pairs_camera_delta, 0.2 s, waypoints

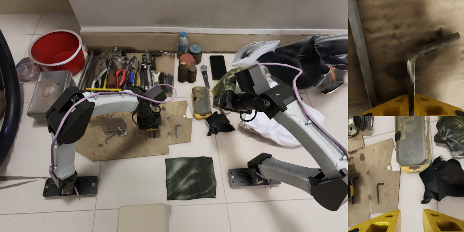R 190 -46 764, -29 -1 96, 94 17 29, 18. L -90 53 939, 17 48 86, 98 -13 -12, 4. Camera 863, 1 -49 -87

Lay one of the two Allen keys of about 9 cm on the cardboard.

R: grip=+1 | L: position x=+0 y=+0 z=+0 rotation rx=-0.4 ry=-0.1 rz=+0.1 grip=+15
